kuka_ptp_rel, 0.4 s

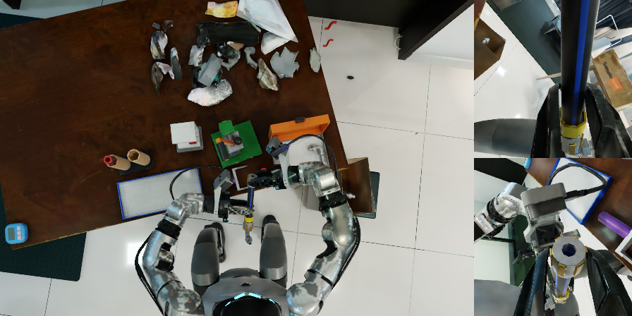R joints -71 -51 52 33 79 64 59, 303 -43 168, -4 92 -38, 48 -32 -82, 29. L joints -38 32 -36 16 -67 45 -58, 224 -34 117, -13 -99 -7, -54 1 84, 17. Camera 261 5 1189, 10 -1 -99, -5 -100 0

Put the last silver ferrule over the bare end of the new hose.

R: PTP_REL {A1 1.84, A2 -0.96, A3 -1.09, A4 -2.68, A5 1.66, A6 -0.12, A7 -2.35}
R: GRIP(22.4)
L: GRIP(0.0)
